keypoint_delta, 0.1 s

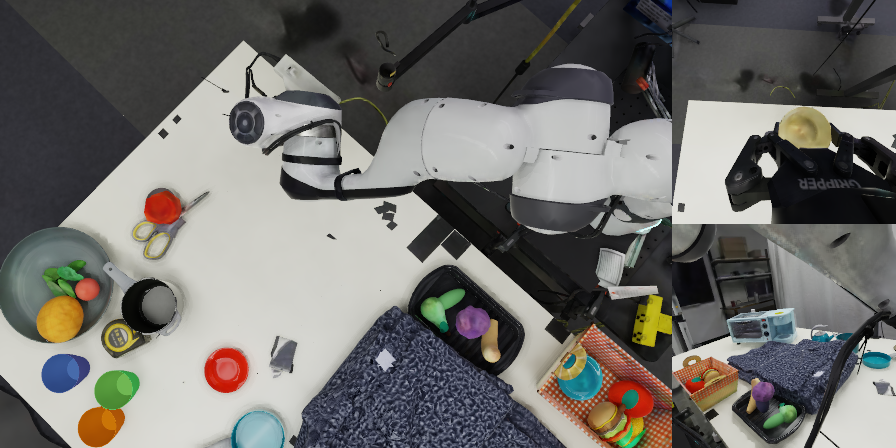R -47 1145 383, 27 91 31, 76 -1 -65, 81. Camera 1215, 0 99 14, 100 0 0

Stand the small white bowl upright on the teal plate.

R542459455516503471465502534
